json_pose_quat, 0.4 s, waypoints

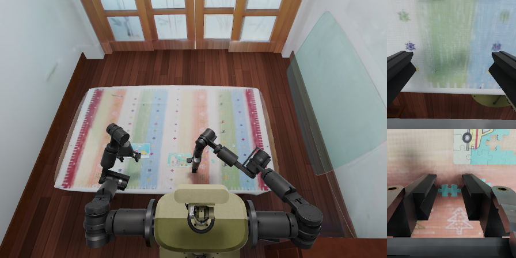R 390 40 19, 1 12 -99, 100 -3 1, 29. L 392 428 113, -7 0 -100, 1 -100 -1, 78. Camera -114 6 1331, 52 3 -86, 2 -100 -2
{"right": {"position": [0.390, 0.040, 0.019], "rotation": [0.041, -0.715, -0.696, -0.046], "gripper": 0.029}, "left": {"position": [0.392, 0.428, 0.113], "rotation": [0.003, -0.999, -0.005, 0.033], "gripper": 0.078}}

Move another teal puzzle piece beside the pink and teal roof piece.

{"right": {"position": [0.433, 0.017, 0.040], "rotation": [0.041, -0.829, -0.554, -0.061], "gripper": 0.031}, "left": {"position": [0.390, 0.429, 0.111], "rotation": [0.003, -0.999, -0.005, 0.034]}}
